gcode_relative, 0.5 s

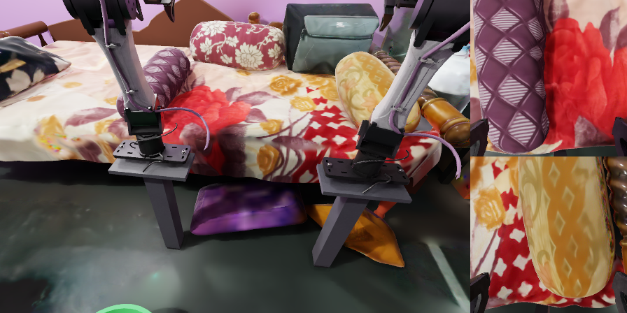R 273 -357 735, 48 -4 -88, -12 -99 -2, 90. L 273 318 736, 48 -2 -88, -2 -100 1, 90. Camera -480 4 875, 76 8 -65, 12 -99 2

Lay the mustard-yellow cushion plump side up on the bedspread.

T1 G91 G1 X-37.1 Y-124.5 Z-46.1 A11.3 B2.7 C-21.6 S89.6
